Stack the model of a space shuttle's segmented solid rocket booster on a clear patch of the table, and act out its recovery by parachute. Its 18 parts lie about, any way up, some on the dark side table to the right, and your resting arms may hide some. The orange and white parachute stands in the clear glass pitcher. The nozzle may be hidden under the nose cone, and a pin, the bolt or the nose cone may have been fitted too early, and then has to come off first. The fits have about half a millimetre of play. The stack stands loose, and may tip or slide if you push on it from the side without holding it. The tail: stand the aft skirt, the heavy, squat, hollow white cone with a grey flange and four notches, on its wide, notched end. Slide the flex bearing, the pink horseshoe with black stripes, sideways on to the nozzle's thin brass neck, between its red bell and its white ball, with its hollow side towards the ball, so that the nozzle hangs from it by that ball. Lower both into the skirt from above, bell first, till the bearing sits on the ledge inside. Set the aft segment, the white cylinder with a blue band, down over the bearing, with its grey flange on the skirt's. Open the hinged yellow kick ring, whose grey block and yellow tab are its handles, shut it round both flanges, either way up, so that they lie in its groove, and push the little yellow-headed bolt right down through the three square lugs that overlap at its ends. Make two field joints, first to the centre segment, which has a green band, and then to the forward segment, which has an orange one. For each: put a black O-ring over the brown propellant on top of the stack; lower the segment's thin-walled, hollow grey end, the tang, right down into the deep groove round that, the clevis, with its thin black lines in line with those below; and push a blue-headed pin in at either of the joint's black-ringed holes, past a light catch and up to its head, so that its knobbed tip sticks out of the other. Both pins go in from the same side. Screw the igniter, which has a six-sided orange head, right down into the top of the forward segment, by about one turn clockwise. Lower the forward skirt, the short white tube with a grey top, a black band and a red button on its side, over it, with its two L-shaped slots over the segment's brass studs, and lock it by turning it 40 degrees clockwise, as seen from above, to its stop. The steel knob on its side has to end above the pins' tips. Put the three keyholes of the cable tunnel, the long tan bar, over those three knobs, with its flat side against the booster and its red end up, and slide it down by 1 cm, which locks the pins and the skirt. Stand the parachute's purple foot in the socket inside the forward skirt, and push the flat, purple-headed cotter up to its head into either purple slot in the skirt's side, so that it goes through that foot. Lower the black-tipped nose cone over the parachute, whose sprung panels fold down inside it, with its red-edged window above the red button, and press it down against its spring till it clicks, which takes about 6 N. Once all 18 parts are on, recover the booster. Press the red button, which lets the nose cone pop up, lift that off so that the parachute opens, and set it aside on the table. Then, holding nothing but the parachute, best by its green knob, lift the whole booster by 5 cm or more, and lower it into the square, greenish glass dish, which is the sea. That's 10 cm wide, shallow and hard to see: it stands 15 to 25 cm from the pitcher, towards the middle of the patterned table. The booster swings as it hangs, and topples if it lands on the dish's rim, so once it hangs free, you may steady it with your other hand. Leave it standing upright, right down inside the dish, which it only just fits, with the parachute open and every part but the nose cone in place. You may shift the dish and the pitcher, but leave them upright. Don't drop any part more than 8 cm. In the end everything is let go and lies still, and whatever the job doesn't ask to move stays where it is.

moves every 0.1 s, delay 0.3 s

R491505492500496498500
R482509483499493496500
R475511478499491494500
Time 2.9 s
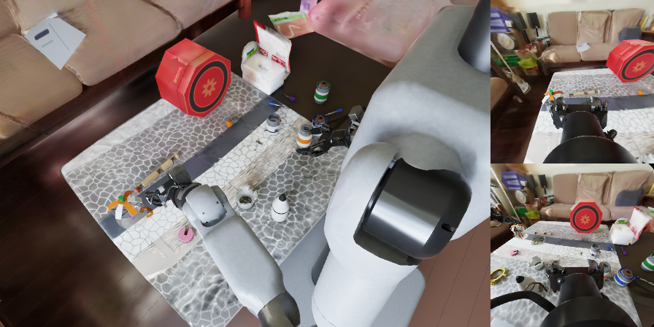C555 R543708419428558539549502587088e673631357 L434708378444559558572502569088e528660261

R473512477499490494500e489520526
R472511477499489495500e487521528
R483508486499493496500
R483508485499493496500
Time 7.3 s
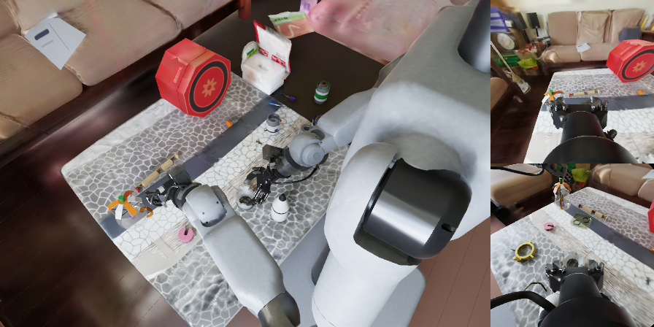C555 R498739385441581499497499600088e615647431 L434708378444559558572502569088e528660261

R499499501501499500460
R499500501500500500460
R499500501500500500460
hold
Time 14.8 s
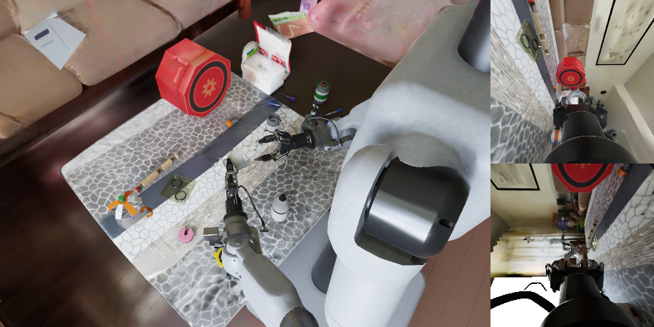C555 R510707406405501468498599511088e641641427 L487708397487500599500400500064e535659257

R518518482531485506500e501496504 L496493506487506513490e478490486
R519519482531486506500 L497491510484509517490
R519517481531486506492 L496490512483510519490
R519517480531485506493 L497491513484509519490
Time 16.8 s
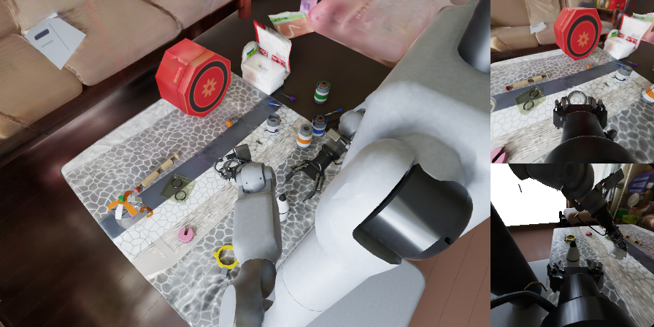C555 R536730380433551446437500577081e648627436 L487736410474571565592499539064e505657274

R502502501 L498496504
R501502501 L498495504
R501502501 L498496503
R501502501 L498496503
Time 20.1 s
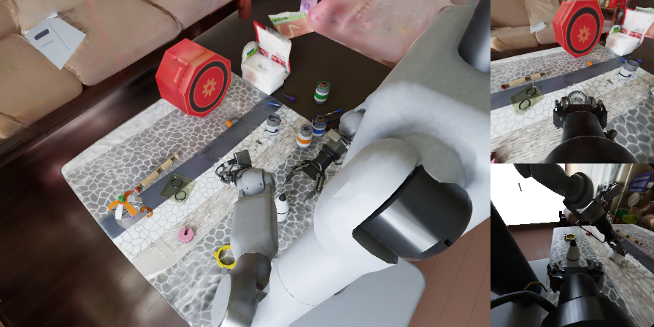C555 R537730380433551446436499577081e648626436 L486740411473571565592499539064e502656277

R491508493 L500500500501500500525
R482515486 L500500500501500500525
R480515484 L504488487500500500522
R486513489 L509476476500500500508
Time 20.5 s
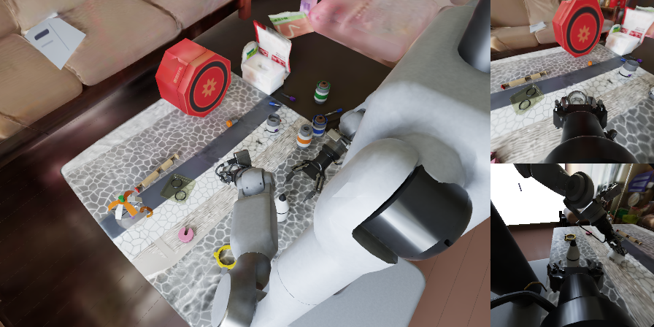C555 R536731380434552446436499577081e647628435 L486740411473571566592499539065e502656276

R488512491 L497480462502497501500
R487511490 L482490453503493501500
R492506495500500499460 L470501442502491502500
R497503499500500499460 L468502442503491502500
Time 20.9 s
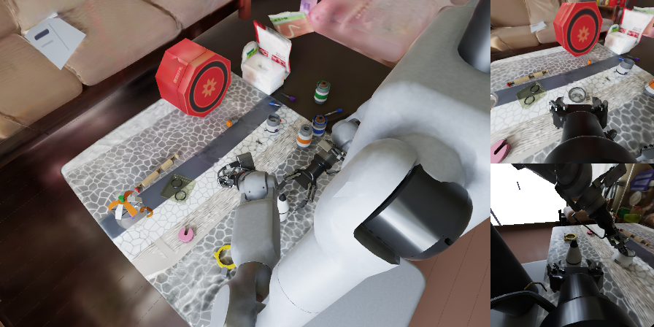C555 R529736374433551446437499577081e643635432 L488734403472570566592499540087e502653267

R499500500499500500460 L467504440502491501487
R500500500499500500460 L468505440502491501487
R499500500500500500460 L467504441503491502490
R499500499500500500460 L468505440502491502500
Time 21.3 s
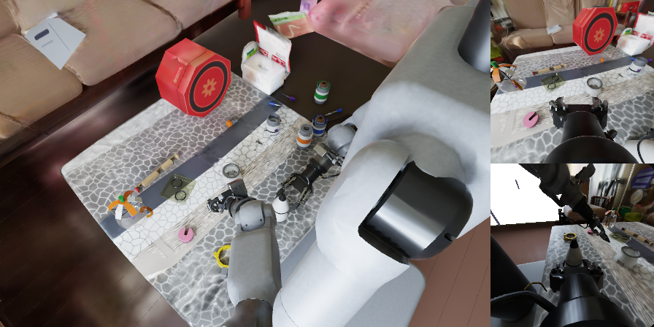C555 R527738373434552446437500577056e641637431 L476737378463568563586500551085e502644251

L471505446501493502500
L474503455502494501500
L480501468501495501500e507489486
L485500477501496501500e507494490
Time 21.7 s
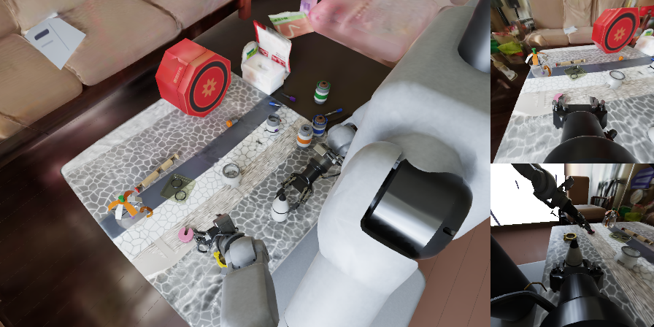C555 R527738373434552446437500577056e641637430 L465739355454566560580500561075e503635239

L492498491
L494498497
L496496502
L497496503
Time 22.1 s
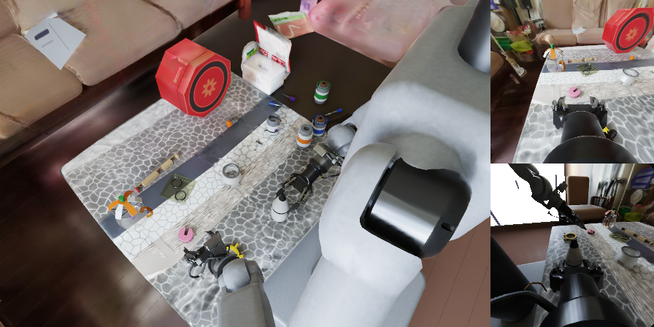C555 R527738373434552446437500577056e641637430 L460740345451565558576499565075e504631234

L497496503
L498497502
L498498502
L498498502
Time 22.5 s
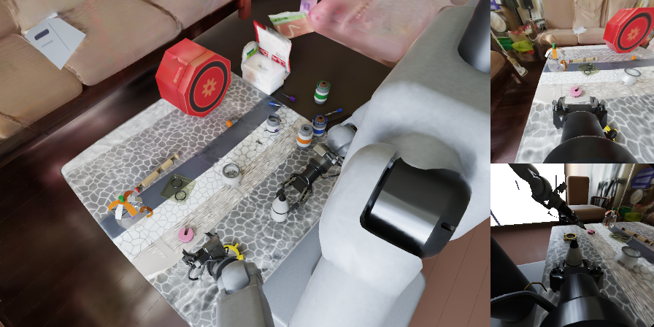C555 R527738372434552446437500577056e641638430 L460740345451565558576499565075e504630234

L499498502
L499498501
L499499501
L499499501
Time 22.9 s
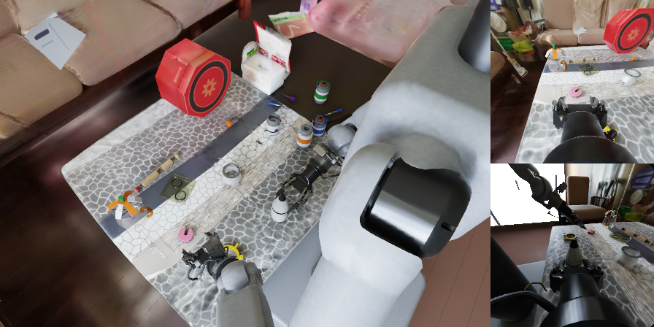C555 R527738373434552446437500577056e641637431 L459740345451564559576499565075e504630234

L499499501
L499499501
L499499501
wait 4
R500491500
R500483500
R499468500
R498458500
R498453498
R498453495
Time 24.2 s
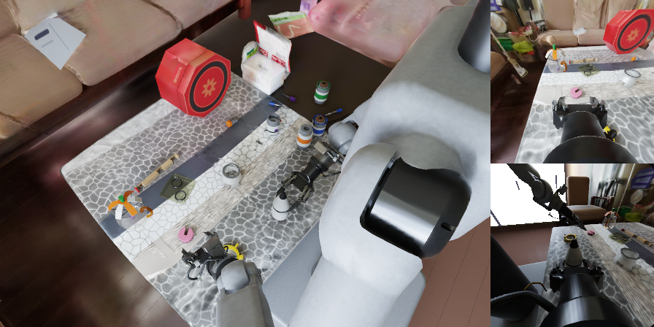C555 R527730373434553446437500577056e644633433 L459740345451564559576499565075e504631234

R491471483
R484487471
R486495472
R486499474e494520486
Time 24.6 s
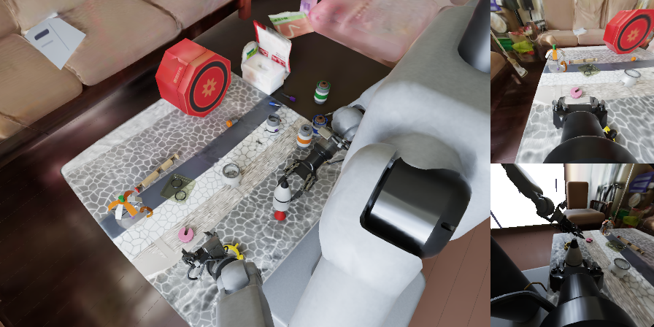C555 R526717371434553446437500578056e646629435 L459740345451564559576499565075e504631234

R483503472e491524483
R484503471
R487512476
R488520477
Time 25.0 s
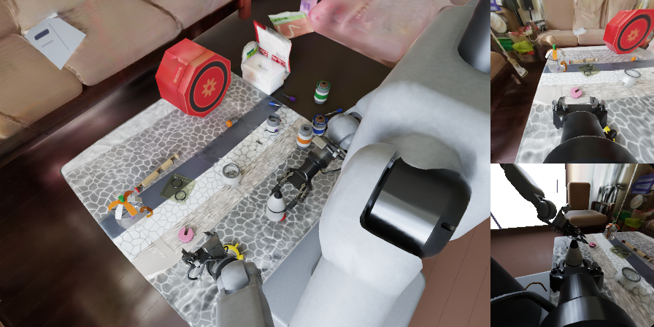C555 R519717358434552446437500577056e642637430 L459740345451564559576499565075e504631234

R492527485
R497528496
R500527502
R500518501
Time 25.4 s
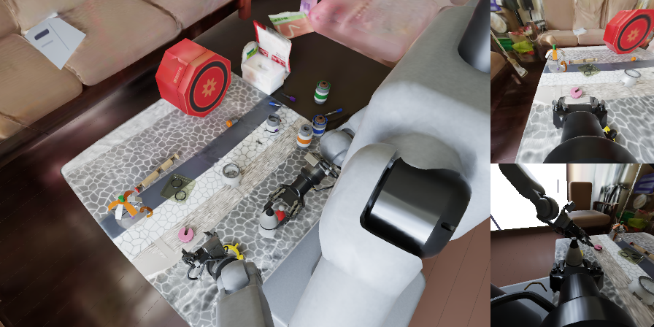C555 R515723350434551445436500577056e638644425 L459740345451564559576499565075e504631234

R500513500
R500511500
R500511500
R500509500
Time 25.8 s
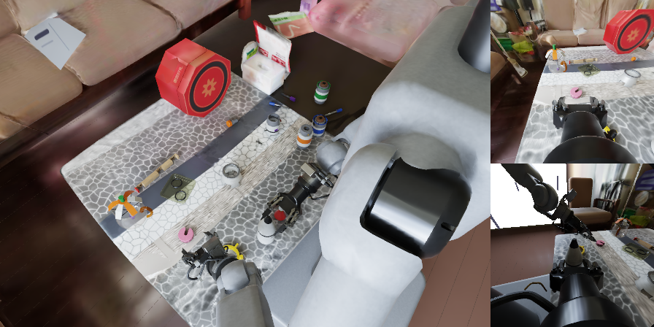C555 R515732350434552446437500577056e635647423 L459740345451564559576499565075e504631234

R500508500
R500507500
R500507500
R500506500e500504494
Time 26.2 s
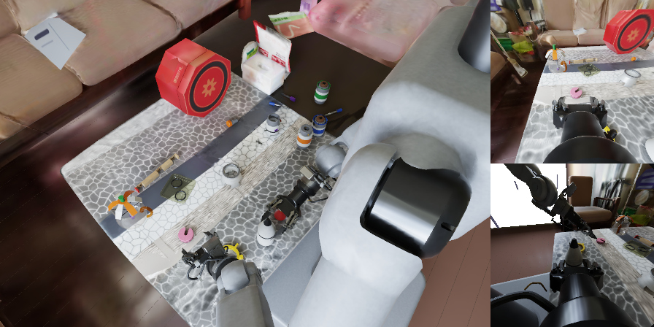C555 R515736350434552446437500577056e634648421 L459740345451564559576499565075e504631234

R500503499e501503495
hold
hold
hold
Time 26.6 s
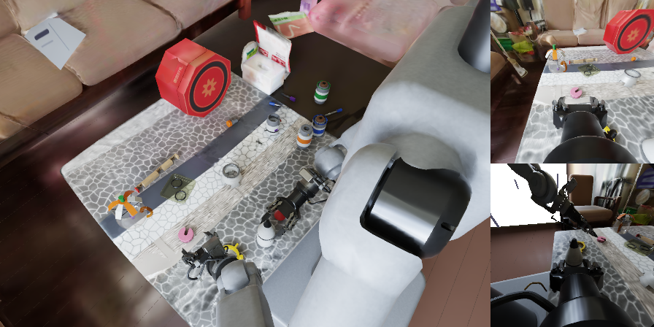C555 R515738350434552446437500577056e634649420 L459740345451564559576499565075e504631234

R500500500500500501523 L492508508500507500500
R500500500500500501523 L483517516500514500500
R508494507500500500521 L479517513499510502500
R515488513500500499507 L487513508498503501500
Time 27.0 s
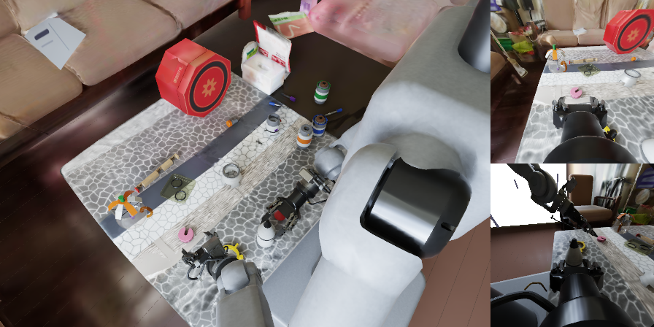C555 R515738350434551446436500577057e635649420 L459741347454564561579498561075e504631235

R516487514 L498511507
R509491506 L499506505
R508493505 L499506503
R509493506 L500506504
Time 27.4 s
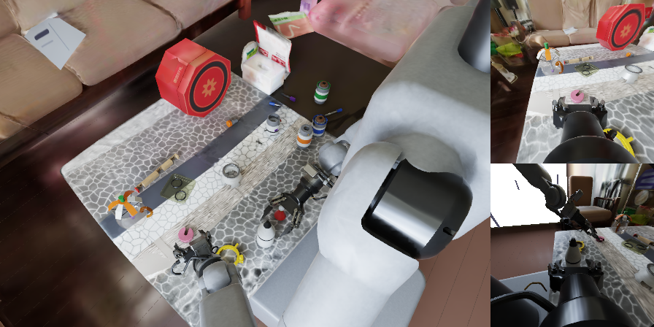C555 R519735354434552446437500577078e637646423 L453746351458564564584500555075e501634239

R509493507 L500505504
R507494504 L500504504
R505495504 L500504503
R505495504 L501504503
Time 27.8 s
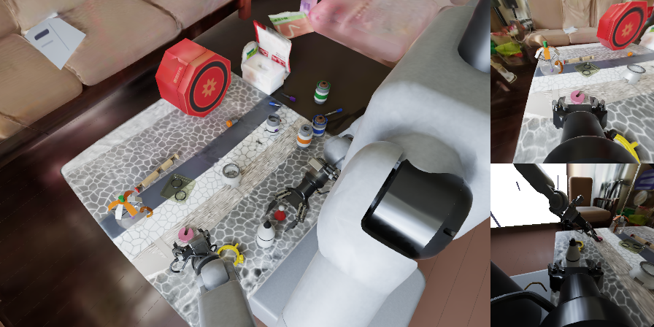C555 R522732356434552446436500577078e641642425 L452747352458564564584500555075e501636241

R506495505 L501504502
R506495504 L501504503
R504497503 L501504502
R502498501 L502503501500501500460
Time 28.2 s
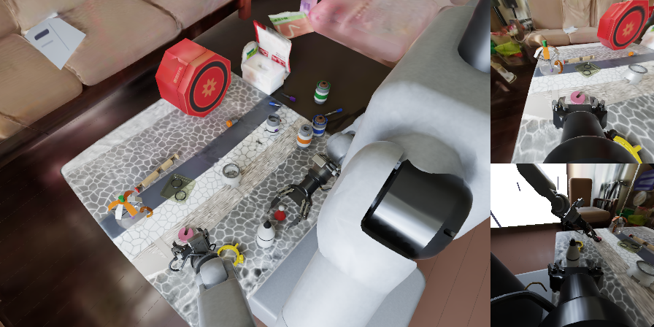C555 R524730358434552446436500577078e642640426 L451748353458564564584500555075e501637242

L502502500500501500460
L502501501500501500460
L502501501500501500460
L502501501500501500460
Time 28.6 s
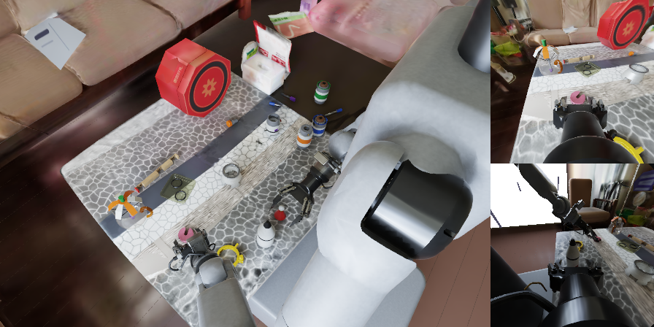C555 R525730359434552446436500577078e643639427 L451749354458564565584500554050e501638243

L502501500499500500460
L502501500
L503501501
L503501501
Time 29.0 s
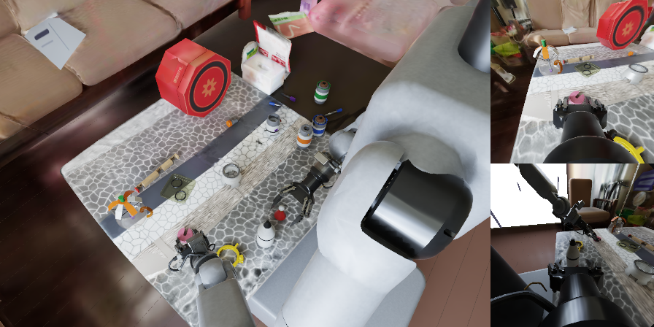C555 R525730359434552446436500577078e643639427 L450749354458564565584500554050e501638243

L503501501
L502501500
L502501500
L502501500
L502501500
L502501500
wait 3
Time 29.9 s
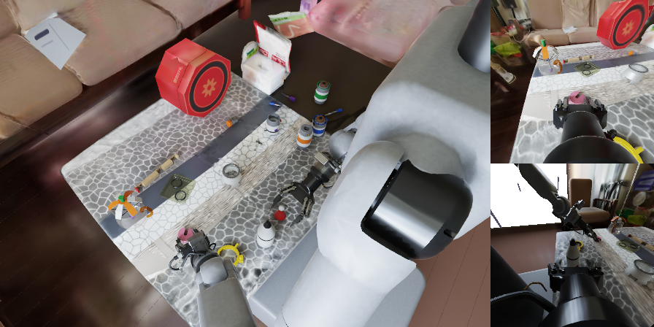C555 R525730359434552446436500577078e643639427 L451749354458564564584500554050e501636242

R495494510496501502500 L501486500500500499490
R491489520493501503500 L501471500
R485486538490502505500 L508466509508498490490
R480480545486502508500 L515469518515496480490
R479482551486502508500 L519473521518494474490
R478483551486502507500 L520474522519493472490
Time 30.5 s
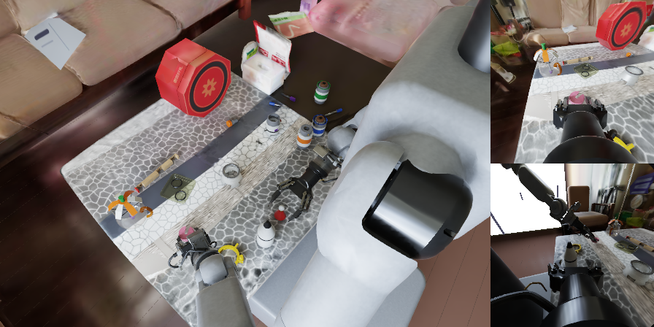C555 R522724364431541440437507577078e642638429 L454742355463565566583492555050e500634240

R477481549485503507500 L521476522520493471490
R478481549485503507500 L521477522520493471490
R481485543488502506500 L520479521519493471490
R483488539490502505500e479516491 L520479522519493471490
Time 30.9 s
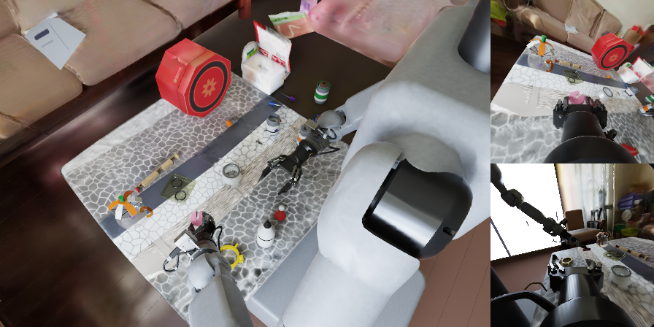C555 R512712385426515434437519575078e635641430 L467730366485554583561439551049e502633238

R488491527492502504500e485515489 L520479521519492471490e521521507
R491495520494503502500 L520479521519492470490e525523509
R496500510 L520480520519492470490
R497500505 L519480520519492470490
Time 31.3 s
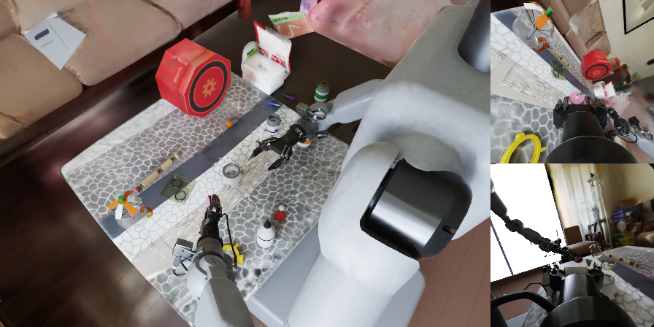C555 R506706397424500435437526573078e628645428 L478721376497533594522408533049e508639240

R498500501 L521481520519493470490
L521481521519493470490
L518484518516493474490
L518487515513494478490
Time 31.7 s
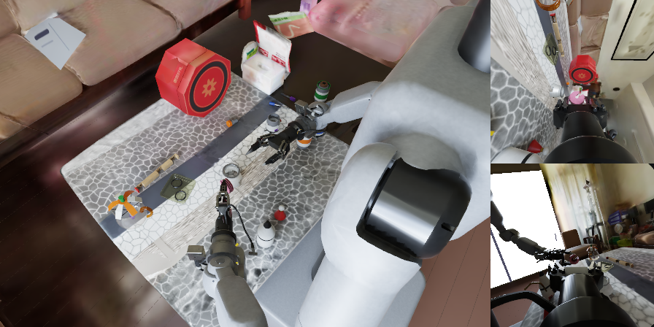C555 R506706399424499436438526573078e627647427 L487712384497509600482402508049e516647245

Re500505494 L513492510509496484490
Re500505493 L510495507507497489490e499504508
L502498502504498495490e493500504
R502502499 L501501501
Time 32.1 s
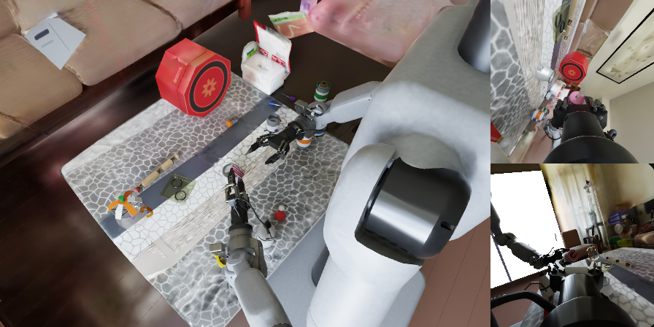C555 R505706399424499436438526574078e627647427 L494705391489490599450415486049e523653251

R501502499 L497500500
R501502499 L498499500
R501501499 L498499500
R501501499 L498499500
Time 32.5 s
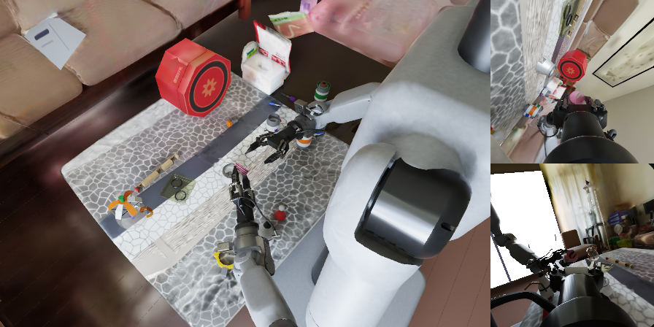C555 R505706399423498436438526574078e627648426 L495705391488488599448416484049e522654252

R501501499 L497499500
R501501499 L497499500
R501501499 L498500500
L498500500
L498499500
L498499500
L498499500
L498500500
L498500500
L498500500
L498500500
L498500500
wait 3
R492498493499501499500
R486497487499503499500
R487495484498502500500
R490498486
R490499491
R491499492
